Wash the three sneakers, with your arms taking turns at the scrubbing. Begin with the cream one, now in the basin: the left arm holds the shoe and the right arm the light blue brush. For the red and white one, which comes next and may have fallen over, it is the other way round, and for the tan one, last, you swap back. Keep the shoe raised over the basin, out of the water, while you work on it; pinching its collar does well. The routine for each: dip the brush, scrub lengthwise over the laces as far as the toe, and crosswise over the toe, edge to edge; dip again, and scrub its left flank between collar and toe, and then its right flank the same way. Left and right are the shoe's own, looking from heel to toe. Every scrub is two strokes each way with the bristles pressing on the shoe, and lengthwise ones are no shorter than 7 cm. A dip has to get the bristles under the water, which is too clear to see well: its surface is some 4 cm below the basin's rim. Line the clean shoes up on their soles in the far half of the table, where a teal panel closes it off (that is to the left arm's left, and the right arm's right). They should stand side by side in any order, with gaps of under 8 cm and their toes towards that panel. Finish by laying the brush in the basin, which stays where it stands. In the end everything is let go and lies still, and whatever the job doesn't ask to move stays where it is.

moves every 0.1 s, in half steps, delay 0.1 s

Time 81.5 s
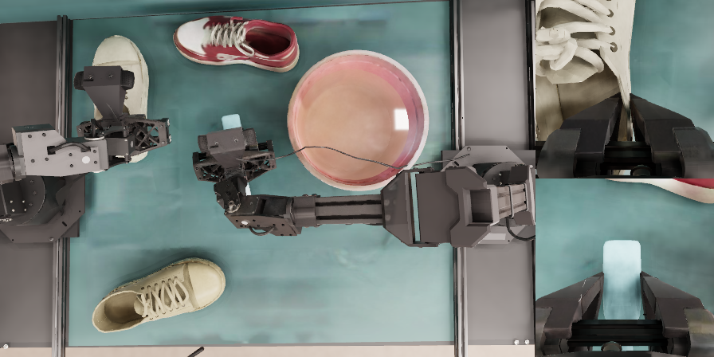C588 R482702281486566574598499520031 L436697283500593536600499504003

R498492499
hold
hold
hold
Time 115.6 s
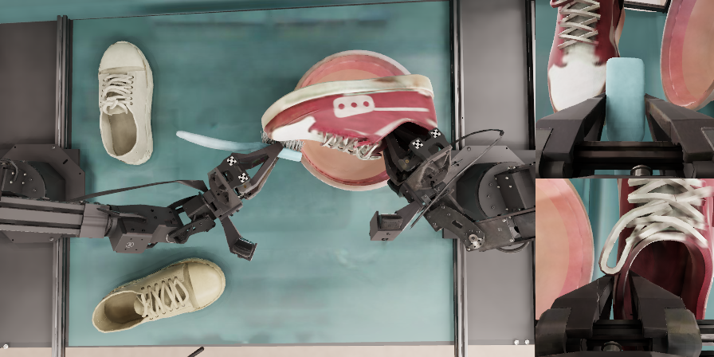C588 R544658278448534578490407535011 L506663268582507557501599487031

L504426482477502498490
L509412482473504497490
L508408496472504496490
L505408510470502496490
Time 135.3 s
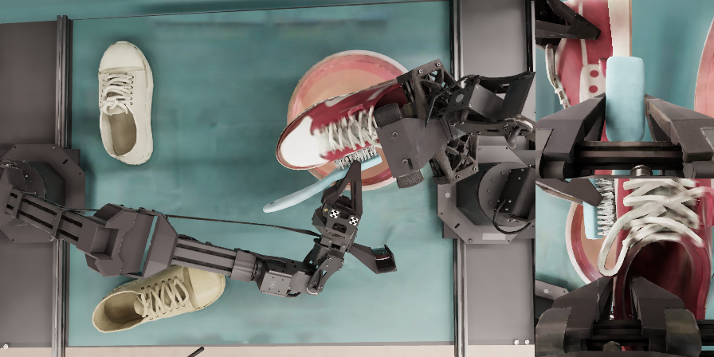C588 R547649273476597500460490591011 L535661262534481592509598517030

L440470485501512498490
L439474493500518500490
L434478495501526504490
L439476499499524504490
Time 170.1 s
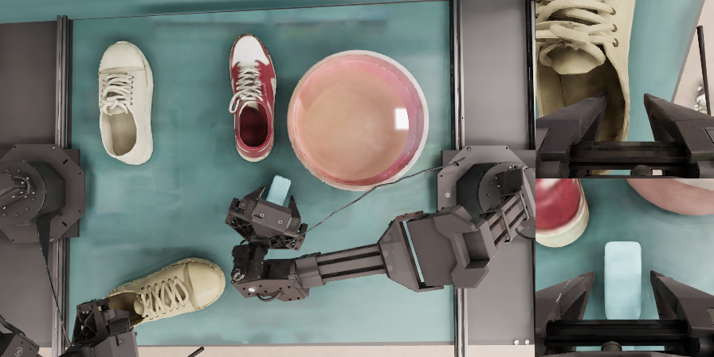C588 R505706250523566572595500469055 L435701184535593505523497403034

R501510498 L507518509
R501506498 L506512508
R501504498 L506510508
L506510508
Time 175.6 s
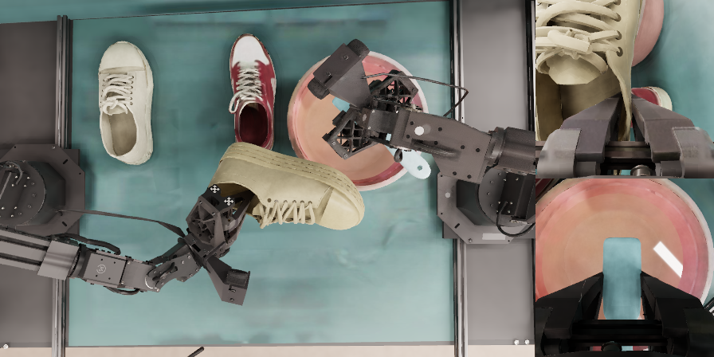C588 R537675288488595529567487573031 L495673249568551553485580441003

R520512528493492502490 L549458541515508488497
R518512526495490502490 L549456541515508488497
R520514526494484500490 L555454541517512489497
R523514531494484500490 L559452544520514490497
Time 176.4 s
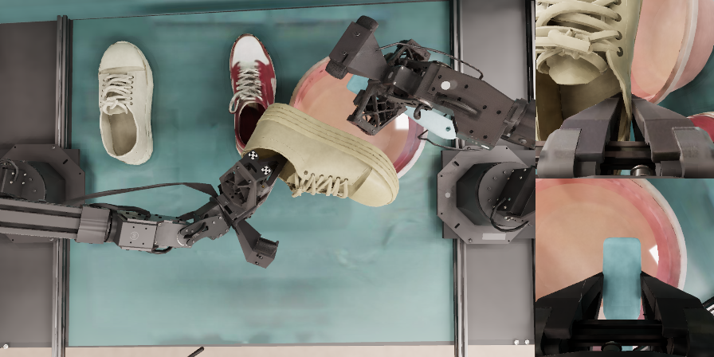C588 R544678297486597521553490584031 L508670264574540554481590460003

R512508515497496501490 L530458517508506490497
R509508512497496501490 L526460518506504489497
R507508511 L522460516503504491497
R505508510497498503490 L521460514503504491497
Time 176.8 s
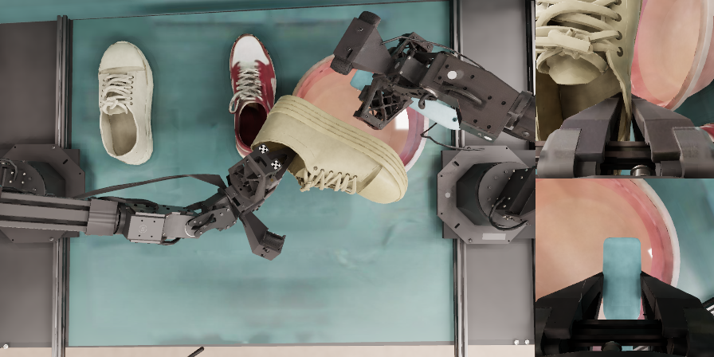C588 R546679299485597519548491587031 L513669267577537553479592466003

R506508508497498503490 L521458514504504489497
R506508508497498503490 L521460512504504489497
R504508506 L518460509501502490497
R503506503 L515462505500502489497
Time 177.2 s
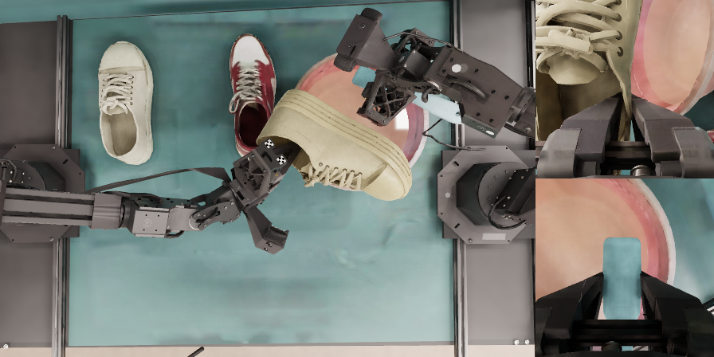C588 R547679301484597517546492588031 L515669270578535552478593470003

R501506503 L510462501500500489497
R501506503 L509462499500500489497
R499504502 L509462499498500489497
R499506502 L508462501498500489497
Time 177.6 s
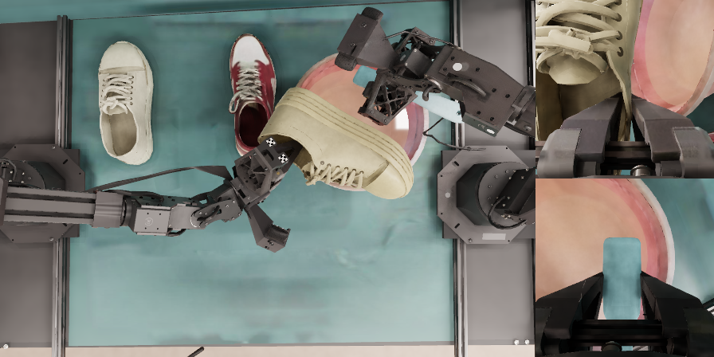C588 R547680301484597517546492589031 L515668270578535552478593471003

L506468500497500490497
L502476501498500493497
L500480500
L499484502
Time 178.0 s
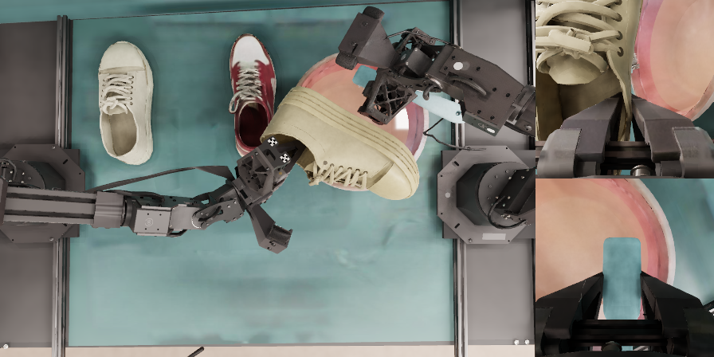C588 R547680301483597517547493588031 L516666270579533552481593470003

L499484502
L499488502
L499494502
hold
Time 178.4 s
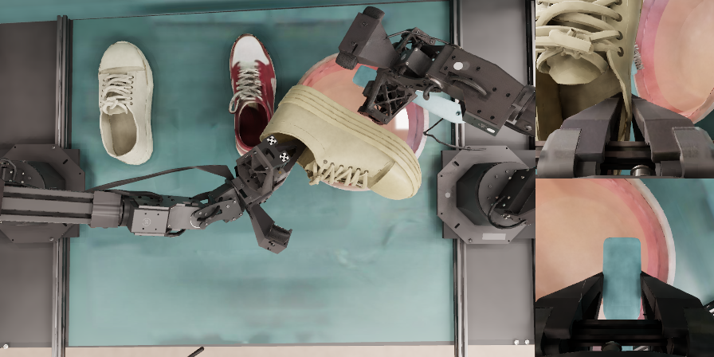C588 R547680301483597517547493588031 L516664270579532552482594470003

hold
hold
R500526500501498498490
R500550500
R499568497499496496490
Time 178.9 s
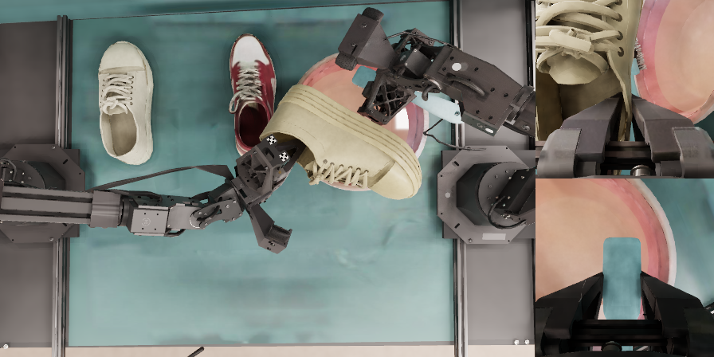C588 R547682301483597517546493588031 L516664270579531552483594470003

R501574498
R501572496
R499568496499498497490
R499550497
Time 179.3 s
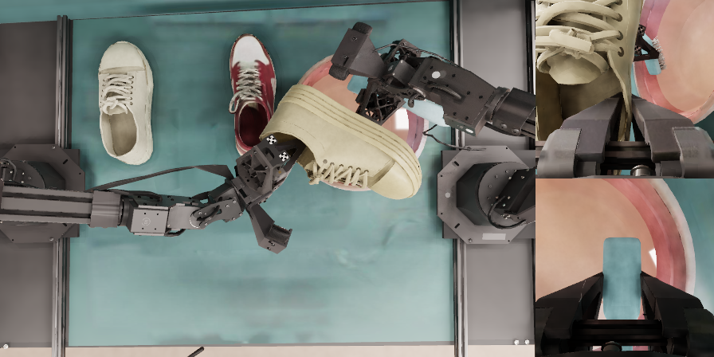C588 R547695301485597516545492589031 L516664270579531552483594470003

R499536496
R499520496
R499510496
R499494496 L485512499501502504497
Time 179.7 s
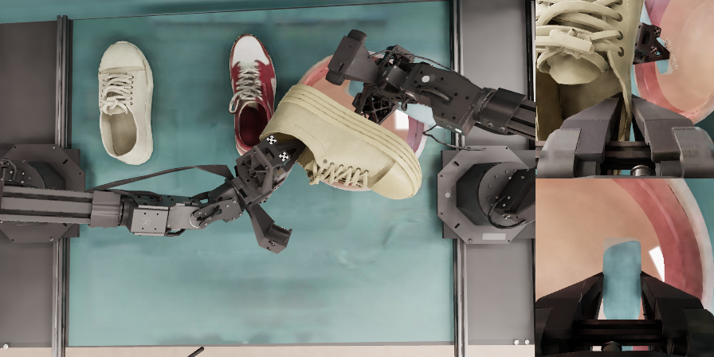C588 R547700301485598516544492590031 L516664270579531552483594470003

R499480496 L471520504500502506497
R507458492504498499490 L457534506499502508497
R508438490512494502490 L450542508500502511497
R510422484520490503490 L449544512500500513497
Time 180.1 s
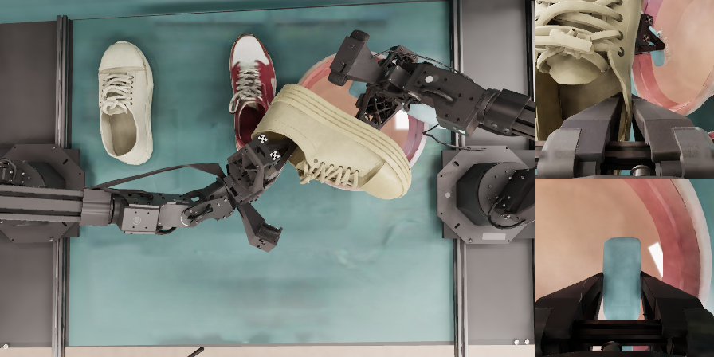C588 R549697301487598516543491590031 L512666271579533551481593470003

R515420476525488502490 L448542513500500511497
R522422468527486501490 L452538517499500510497
R524424464530484500490 L452534521499498508497
R516452474522490499490 L469526516500498506497
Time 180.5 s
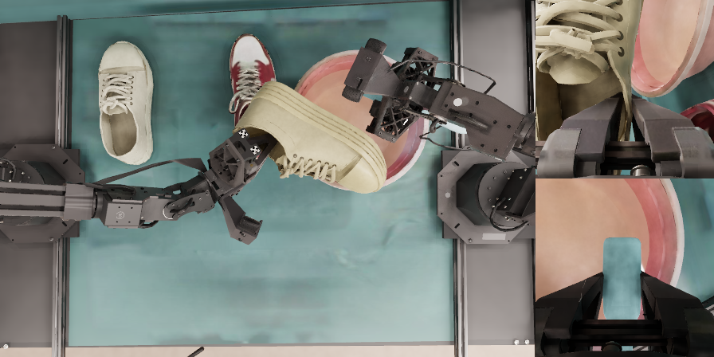C588 R552684297484594529537478590031 L504670273578536551477593469003

R515458471522488497490 L474520518
R518452466529486497490 L474516525499496504497
R514446454536482496490 L476508536497494501497
R512450449538480494490 L480502544498492499497
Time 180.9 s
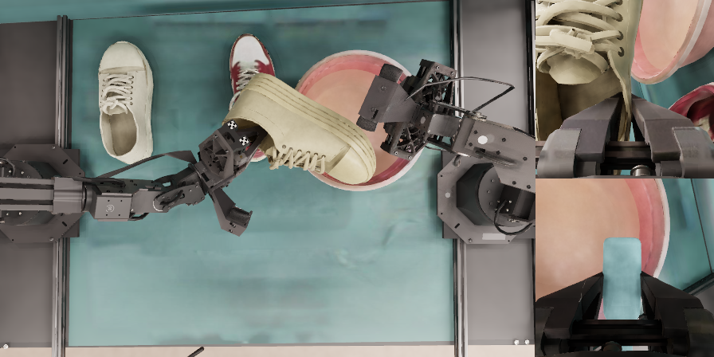C588 R554675291482589543530464588031 L500670277577536552478592469003

R506456447540478495490 L489494549499490496497
R504462448542478496490 L495492549498490495497
R500464451544478496490 L505488546498490495497
R497466450546480497490 L516478546498490493497
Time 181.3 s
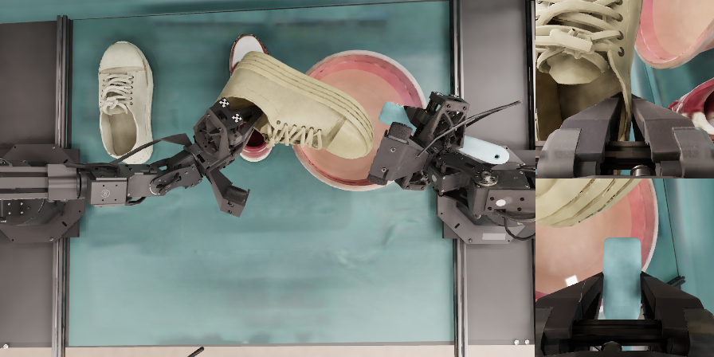C588 R555667282478577559517443580031 L498667286575534556483593467003

R491466452547482500490 L528476542499492491497
R489466454547482500490 L533482539499494491497
R485464459548484502490 L542498532
R482460462547486504490 L547510523502498501497
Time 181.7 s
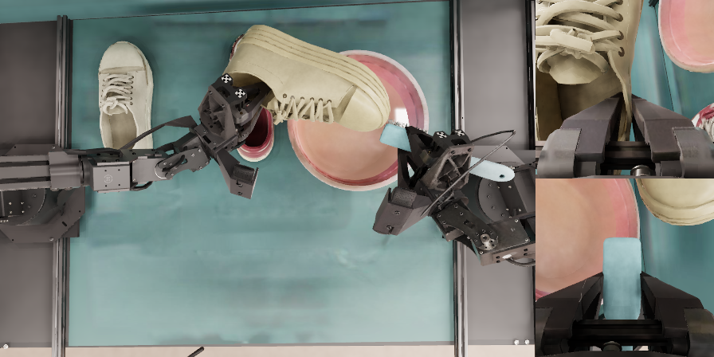C588 R554662272470560574508424565031 L502659293575528560493594466003

R480458472547488506490 L549520511503502503497
R482458479542490507490 L549524500505504504497
R485464484534492506490 L542526496502504505497
R487470489528494506490 L536526494502504505497
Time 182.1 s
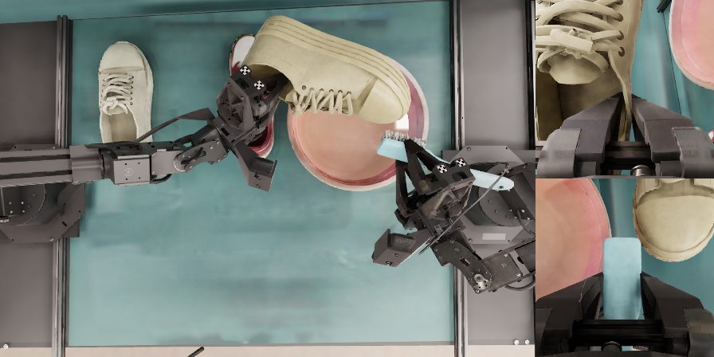C588 R551655267463540584505411545031 L509658295576525560494595468003

R487472493523496508490 L531528490502504505497
R489476496519496507490 L527530489502506507497
R491478495517496506490 L527528484502506507497
R491480495517496506490 L526526482502506507497
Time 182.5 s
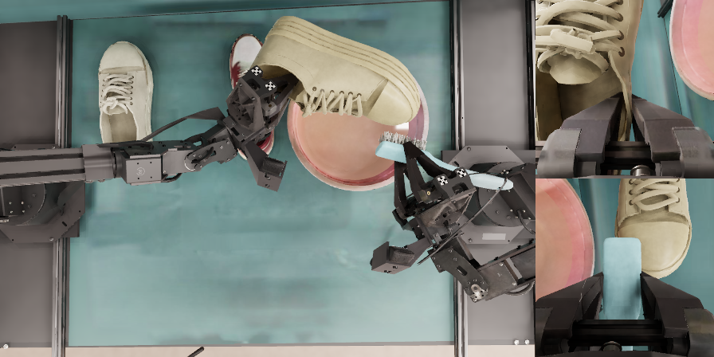C588 R549652266460530587506406535031 L513659295577524559493595470003

R491480495517496506490 L525526483502506507497
R493482495515496505490 L524528481502506505497
R495486496511498504490 L518528485501504504497
R496492494508498503490 L515524488
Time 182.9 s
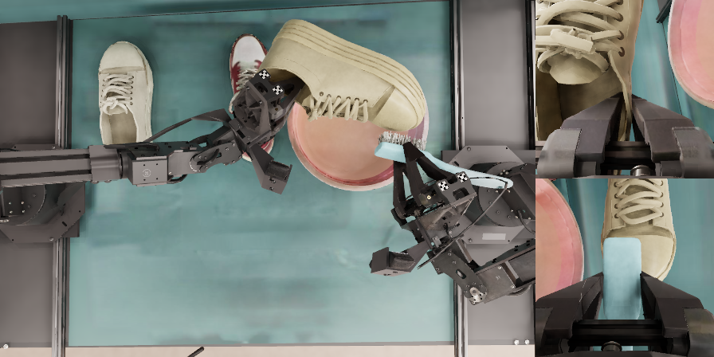C588 R549649266458524588506405529031 L515659294578524558492595471003

R498494495505500504490 L512522491
R498494495505500504490 L509522493
R497494497505500504490 L508524494
R497494497 L509524493
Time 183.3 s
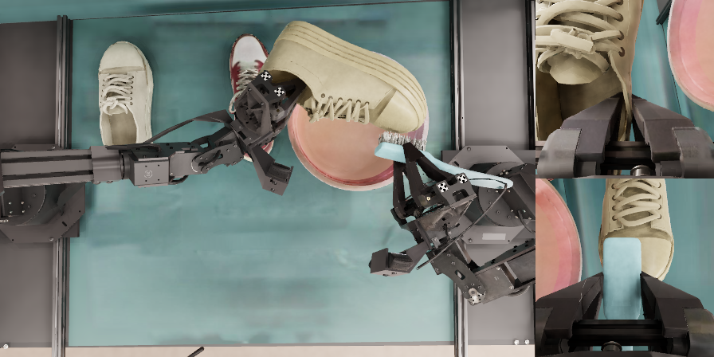C588 R548649266458522588506404527031 L516660294578524558491595471003

R498494495 L506518494
R499496497 L504510495
L503504497
hold
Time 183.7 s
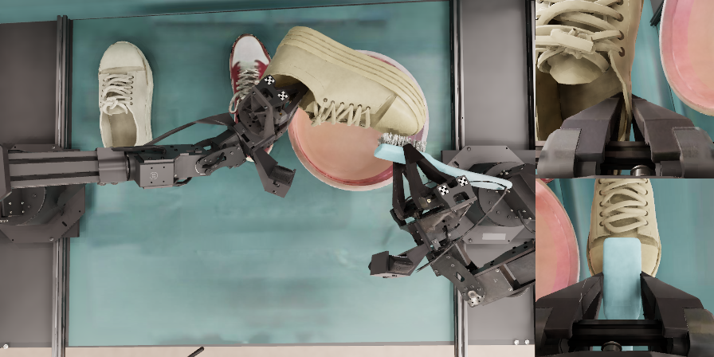C588 R548648266458520588508404526031 L517662293578526557490595471003

hold
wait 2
R504504525
R509510548497498501490
R501510545
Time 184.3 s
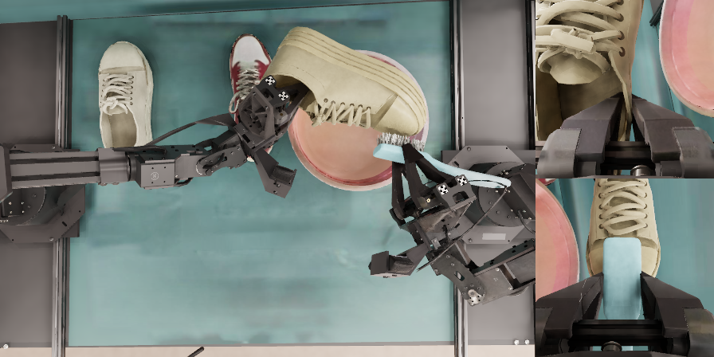C588 R548648266457520588508404526031 L517662292578526557490595471003

R487504529
R461500520
R441500522 L503500492
R424496522 L503500491
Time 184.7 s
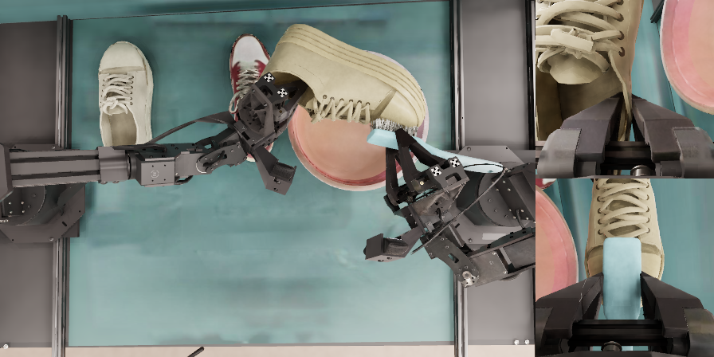C588 R544650272456521587508404527031 L516662294577526558491595470003

R420494522 L503500491
R440494519 L503500491
R442494520 L503500492
R435494521 L503500492
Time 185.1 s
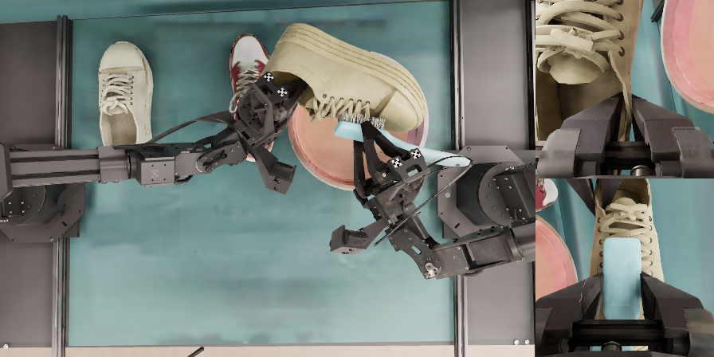C588 R532649274456521587508404527031 L516662294577526558490595471003

R444492520 L503500492
R459494519 L501500492
R489494513 L500500494
R514496509 L500500494
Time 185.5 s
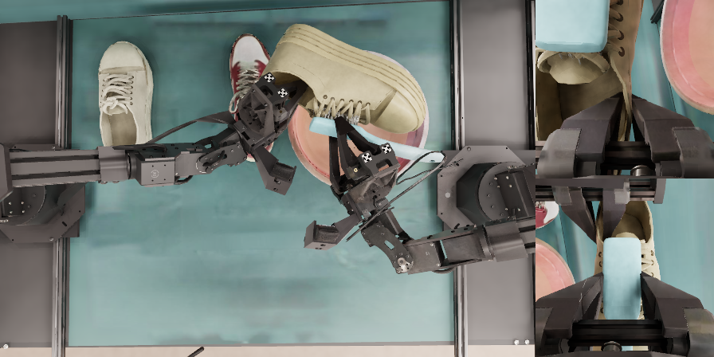C588 R523649275455521587507404527031 L517662294577526558490595471003

R544496503
R568498499
R587502499
R596504500497508501490 L498502506
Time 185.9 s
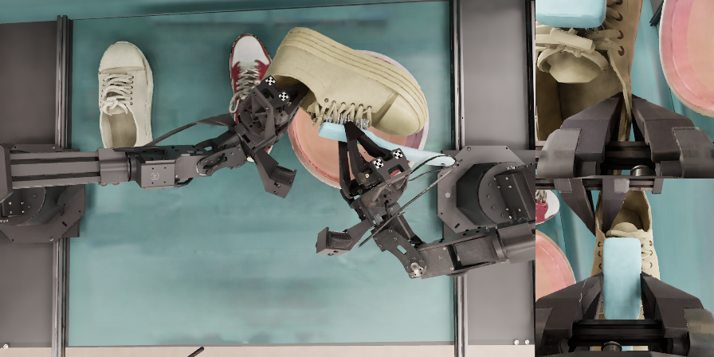C588 R529649273454520586507404526031 L517662292578526557490595471003

R575504503497506501490 L498498506
R572504500 L498500506
R577506500 L498500506
R568508501 L498502506
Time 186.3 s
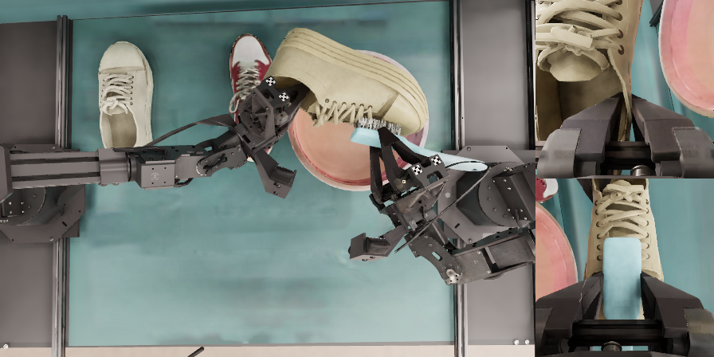C588 R541649271454520587508404526031 L517662292578526557490595471003

R554508504499506497490 L498498506
R523506508 L498502506
R500504513 L498500506
R470502519
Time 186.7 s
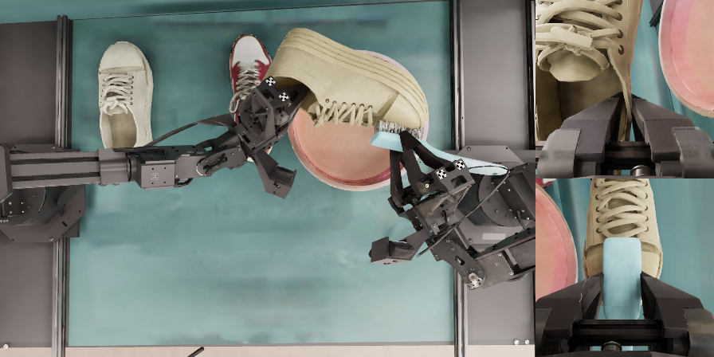C588 R547649270455520587508404527031 L517662292578526557490595471003

R445500523
R427496525
R421494525
R441496522
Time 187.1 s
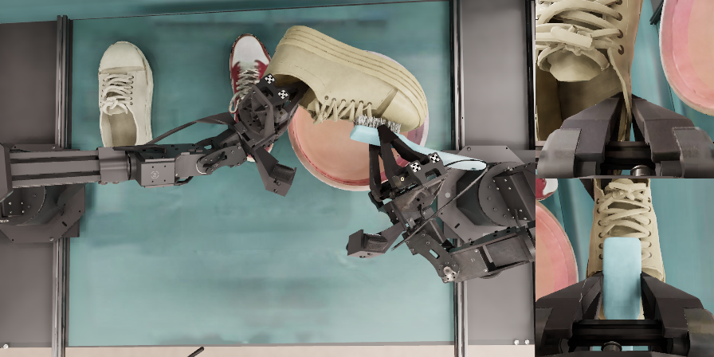C588 R539649273456521587508404527031 L517662293578526557490595471003

R443496522
R436494524
R445494523
R461492520
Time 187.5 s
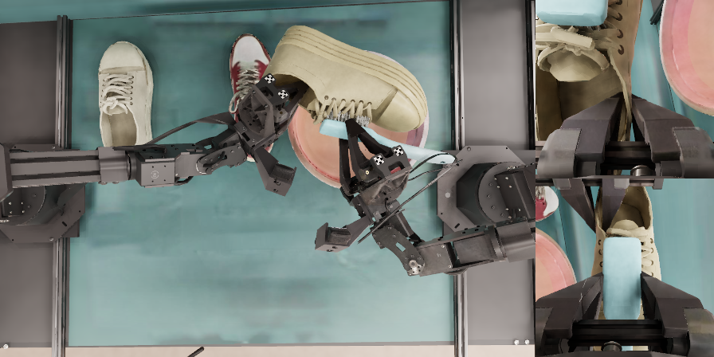C588 R526649275455521587507404527031 L517662293578526558490595471003

R491496514
R514496509
R544496503
R568498499
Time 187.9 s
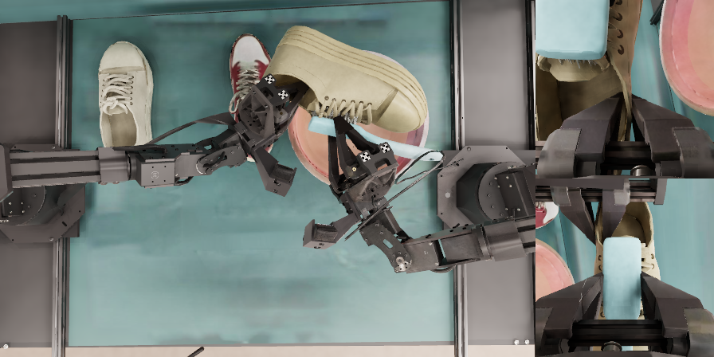C588 R524649275455521587507404527031 L517662293578526557490595471003

R588500497
R592502497
R572504500
R570506500
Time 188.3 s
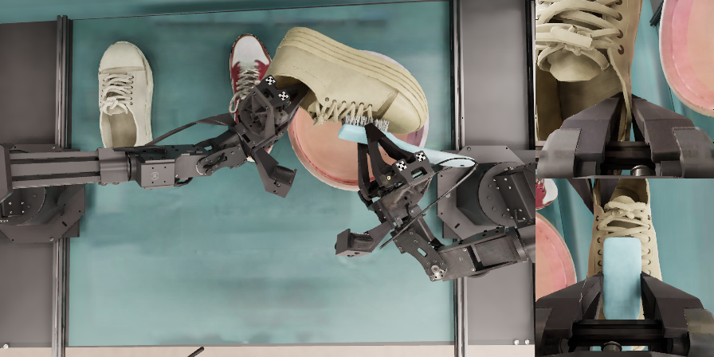C588 R536649273455520587507404526031 L517662293578526557490595471003

R577508498
R568506499
R552506502
R508510488504502499490
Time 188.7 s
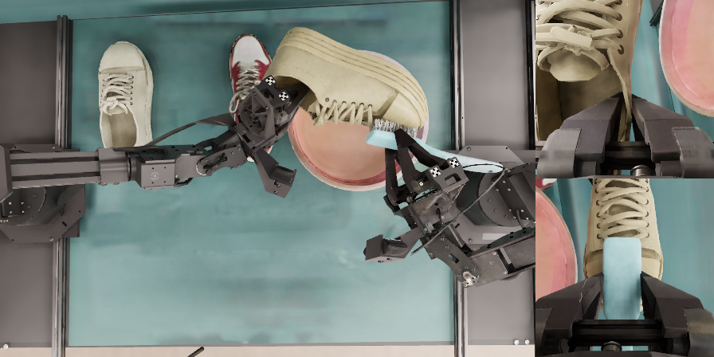C588 R545649271455520587508404526031 L517662292578526557490595471003

R477514475509502499490
R461516467511500498490
R472522477513500498490 L498500506
R490528492514500496490 L496500511
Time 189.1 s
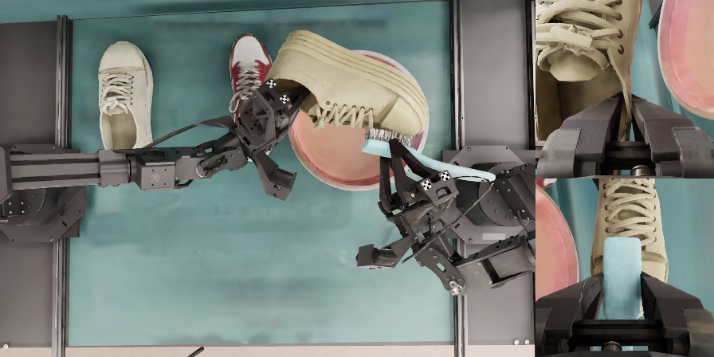C588 R543652267456516588507402521031 L517662291578526556490595471003

R501530503514500496490 L496500511
R506528506512500496490 L497500509
R506524506510500497490 L497500509
R506522506508502496490 L497500508
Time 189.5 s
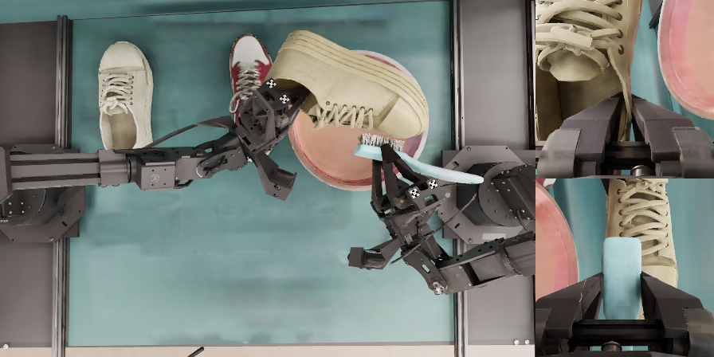C588 R542656267456510589506401514031 L517662291578526556490595471003

R508520507508502496490 L498500506
R508518507508502496490
R508518507508502496490
R508516507506502496490
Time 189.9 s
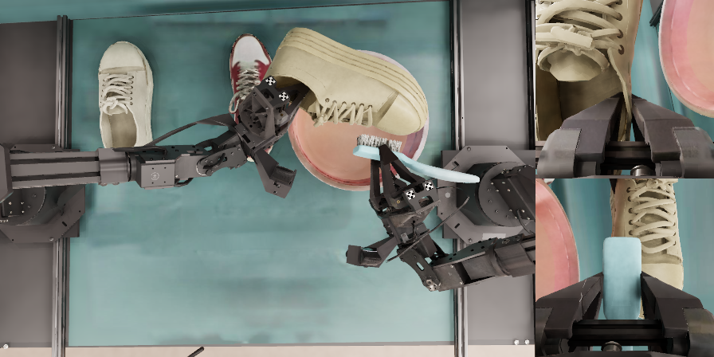C588 R542660267456506590505401510031 L517662292578526557490595471003

R508508507
R506504506
R508502507
R506504506
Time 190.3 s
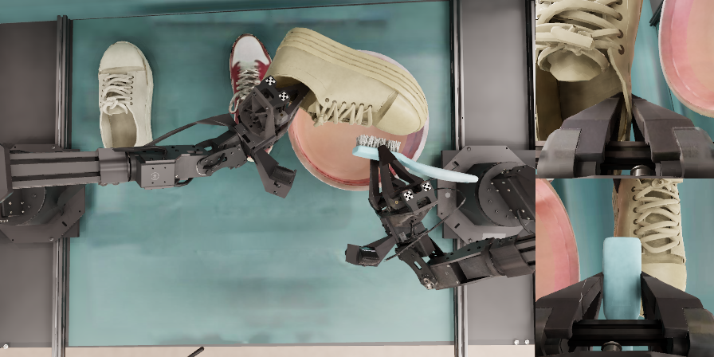C588 R543661267456505590505400508031 L517662292578526557490595471003

R508502507
R507502505
R504502501
hold
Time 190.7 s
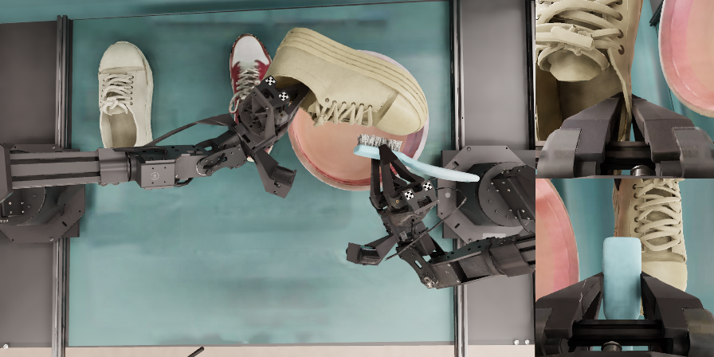C588 R543661268456505590504400507031 L517662292578526557490595471003

hold
hold
R506500506501496503490
R509502512501494503490
R513500522499494504490
